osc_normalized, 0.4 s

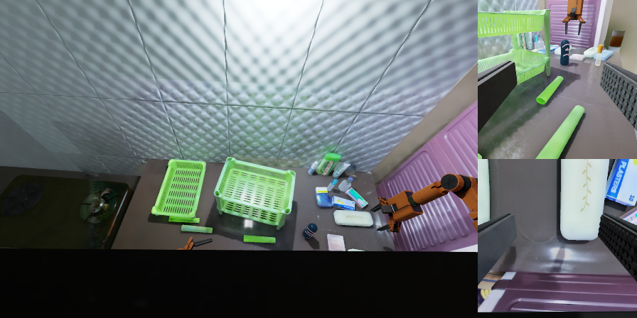R 356 -572 99, 0 14 -99, 100 -5 -1, 72. L 223 83 147, 33 -94 -11, -94 -33 0, 73. Base. Camera 57 -1 944, 59 0 -81, 1 -100 0

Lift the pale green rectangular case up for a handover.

[0.157, -0.086, -0.111, 0.001, -0.002, -0.001, -1.00, 0.000, 0.000, 0.000, 0.000, 0.000, 0.000, -1.00, 0.000, 0.000, 0.000]
